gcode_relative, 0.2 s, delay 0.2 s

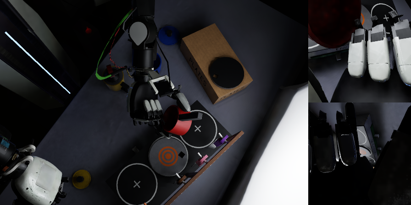R 320 -281 200, -34 -4 -94, -93 -15 34, 90, tips 39 129 71, 43 10 79, 22 74 7, 36 73 -8, 46 74 -26. L 507 65 189, 92 18 -34, -5 -83 -56, 70, tips 45 -115 68, 45 -19 73, 24 -71 8, 36 -69 -6, 50 -67 -21. Camera 542 -80 833, -16 23 -96, 82 58 0

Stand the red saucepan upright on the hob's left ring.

T1 G91 G1 X0.3 Y-0.4 Z0.5 A0.0 B0.0 C0.0 S94.9
T2 G91 G1 X13.6 Y8.8 Z-12.0 A-3.3 B6.6 C1.9 S25.9
